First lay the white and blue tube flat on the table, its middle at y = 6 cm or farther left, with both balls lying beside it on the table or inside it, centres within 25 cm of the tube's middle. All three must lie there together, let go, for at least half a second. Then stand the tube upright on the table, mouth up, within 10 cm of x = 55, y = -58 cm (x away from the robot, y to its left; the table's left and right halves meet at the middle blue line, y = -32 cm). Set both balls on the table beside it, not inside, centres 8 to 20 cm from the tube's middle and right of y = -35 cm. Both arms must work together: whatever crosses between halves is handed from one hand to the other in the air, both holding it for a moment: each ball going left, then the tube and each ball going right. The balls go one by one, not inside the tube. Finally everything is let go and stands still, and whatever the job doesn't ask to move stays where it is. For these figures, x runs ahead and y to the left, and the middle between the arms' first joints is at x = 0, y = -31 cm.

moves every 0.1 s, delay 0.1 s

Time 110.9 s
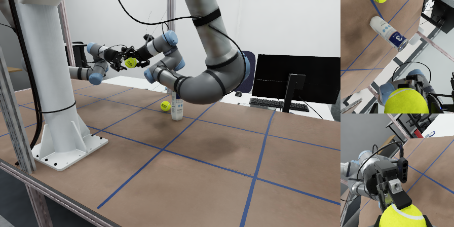C523 R439548553423547543563566542068 L445547550585521452546427551087

R516489492 L485490510
R510493495 L491495507
R506496497 L495498505
R504498498 L497500504
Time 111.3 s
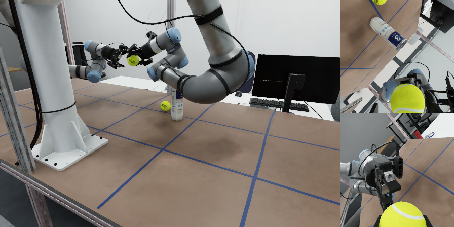C523 R443545551423547543563566542068 L441545552585521452546427551087

R503499498 L498500503
R502499499 L498501503
L499500502
hold
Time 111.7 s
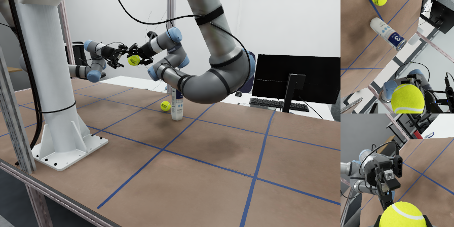C523 R443545550423547543563566542068 L441544553585521452546427551087

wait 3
R500503502499501499490
R500510507498502497490
R502521514497504494490
R503534522495505490490
